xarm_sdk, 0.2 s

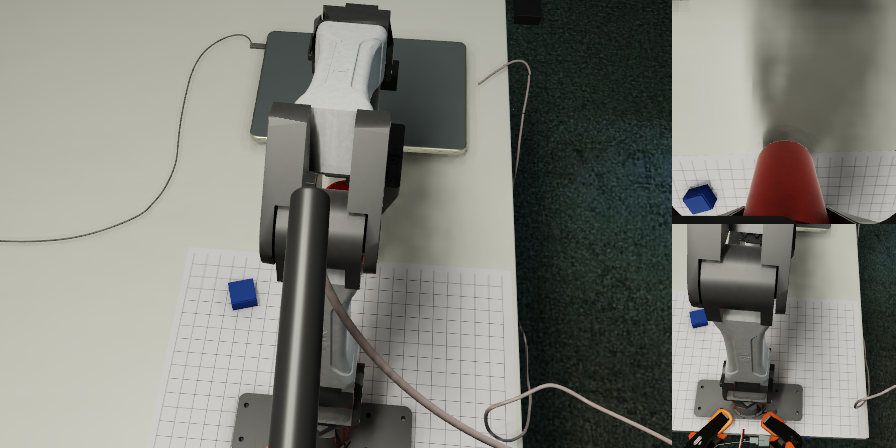R 234 -7 97, -1 0 -100, -3 -100 0, 63. Camera -320 -43 926, 55 5 -84, 9 -100 0
arm.set_servo_cartesian([233.7, -6.7, 97.4, -179.9, 0.7, -1.6])
arm.set_gripper_position(728)

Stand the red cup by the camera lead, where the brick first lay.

arm.set_servo_cartesian([213.3, -22.9, 96.5, -179.9, 0.5, -7.7])
arm.set_gripper_position(265)
